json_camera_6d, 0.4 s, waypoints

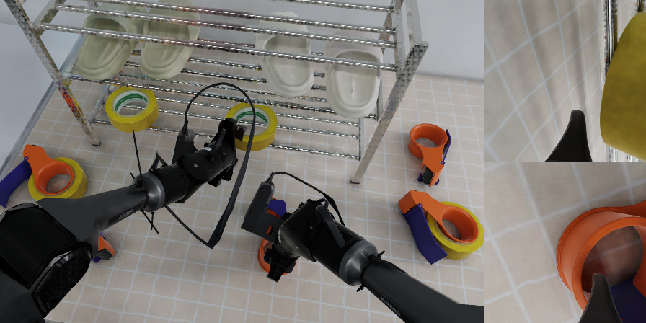R 78 162 727, -6 31 95, 45 -84 30, 48. L -14 -37 810, 38 -29 88, 27 -87 -41, 68. Camera 768, 0 -55 -84
{"right": {"position": [0.078, 0.162, 0.727], "rotation": [-0.893, -0.441, 0.092, 0.447, -0.841, 0.304], "gripper": 0.048}, "left": {"position": [-0.014, -0.037, 0.810], "rotation": [-0.885, -0.389, 0.256, 0.266, -0.873, -0.408], "gripper": 0.068}}

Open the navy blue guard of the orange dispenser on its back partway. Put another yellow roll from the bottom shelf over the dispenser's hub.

{"right": {"position": [0.076, 0.167, 0.742], "rotation": [-0.881, -0.465, 0.088, 0.468, -0.832, 0.299], "gripper": 0.053}, "left": {"position": [-0.001, -0.048, 0.832], "rotation": [-0.880, -0.395, 0.263, 0.266, -0.870, -0.415], "gripper": 0.069}}
